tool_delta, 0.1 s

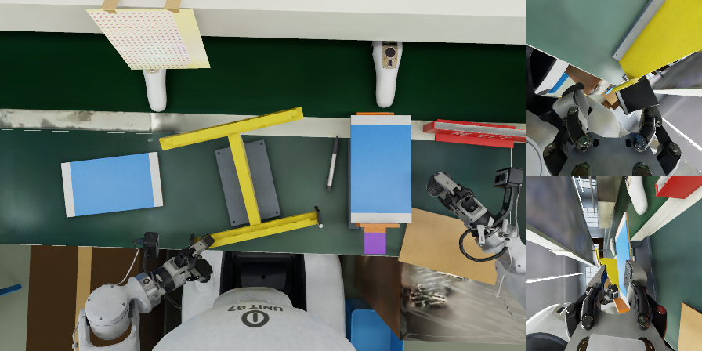R 377 827 17, -64 17 75, 18 98 -8, 30. L -137 885 -157, 71 58 40, 18 -70 69, 90. Camera 962, -1 100 3, 100 1 0

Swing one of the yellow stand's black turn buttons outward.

R500500500500500500501 L506495490500500500499
